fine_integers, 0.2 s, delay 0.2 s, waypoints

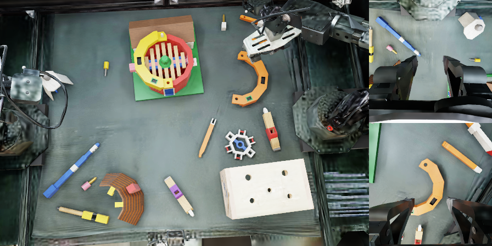R 177 -268 118, 3 4 -100, 37 -93 -2, 53. L 5 331 277, 1 -3 -100, 100 1 1, 38. Camera -191 -26 901, 23 -2 -97, -5 -100 0
17657,-26836,11787,-30548,-5925,-583,5343,521,33114,27664,21847,22140,-242,3829

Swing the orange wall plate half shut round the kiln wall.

17304,-29155,9338,-31009,-4878,-26,5380,511,33144,27737,21868,22215,-228,3925
